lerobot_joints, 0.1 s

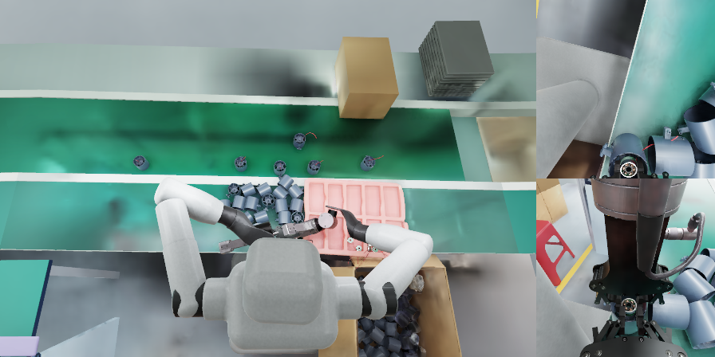R joints 41 45 -96 -92 31 -16 34, 203 30 65, -23 88 -41, 97 26 0, 14. L joints -84 19 127 -118 63 -46 -43, 194 55 57, 0 0 -100, 96 27 0, 22. Camera 32 29 1347, 32 0 -95, 0 -100 -1
{"right_j1.pos": 41.4, "right_j2.pos": 45.1, "right_j3.pos": -95.6, "right_j4.pos": -92.4, "right_j5.pos": 31.2, "right_j6.pos": -16.2, "right_j7.pos": 33.5, "right_grip.pos": 20, "left_j1.pos": -84.5, "left_j2.pos": 18.7, "left_j3.pos": 126.6, "left_j4.pos": -118.2, "left_j5.pos": 62.6, "left_j6.pos": -45.9, "left_j7.pos": -43.3, "left_grip.pos": 32}

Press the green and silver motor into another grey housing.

{"right_j1.pos": 41.3, "right_j2.pos": 45.1, "right_j3.pos": -95.8, "right_j4.pos": -92.3, "right_j5.pos": 31.2, "right_j6.pos": -15.9, "right_j7.pos": 33.6, "right_grip.pos": 21, "left_j1.pos": -84.2, "left_j2.pos": 18.6, "left_j3.pos": 126.8, "left_j4.pos": -118.0, "left_j5.pos": 62.8, "left_j6.pos": -45.8, "left_j7.pos": -43.1, "left_grip.pos": 0}
